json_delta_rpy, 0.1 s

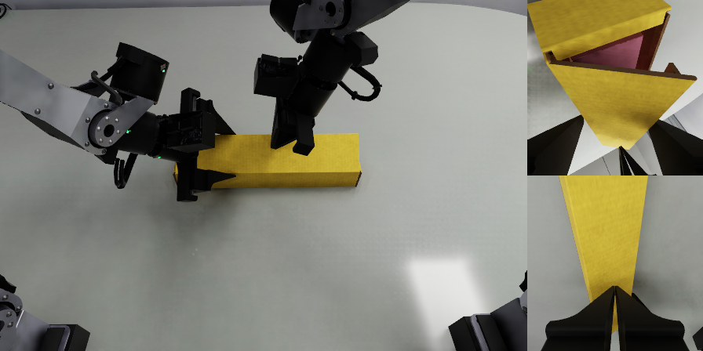R 284 -18 87, 1 37 -93, -100 1 -1, 0. L 284 58 61, 34 -66 -67, 89 -1 46, 66. Camera -88 8 471, 62 -1 -78, -2 -100 0

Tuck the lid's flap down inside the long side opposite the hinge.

{"right": {"position": {"x": 2.7, "y": -1.6, "z": -0.8}}, "left": {"position": {"x": 0.6, "y": -0.1, "z": -1.0}, "rotation": {"roll": -0.2, "pitch": 2.5, "yaw": -0.3}, "grip": 0.63}}
